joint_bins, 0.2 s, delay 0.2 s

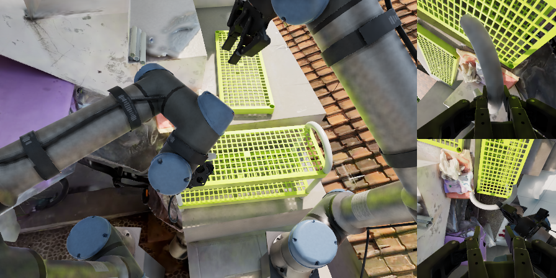R joints -49 -77 -71 -105 112 -246, 325 -65 676, -5 45 -89, -95 -31 -10, 41. L joints -136 -80 -103 -232 237 -75, 261 57 426, 73 3 -68, -44 79 -44, 24. Camera -153 -29 1019, 57 2 -82, 3 -100 0

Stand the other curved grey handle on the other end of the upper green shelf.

128 128 128 128 128 128 117 124 110 128 111 116 146 0
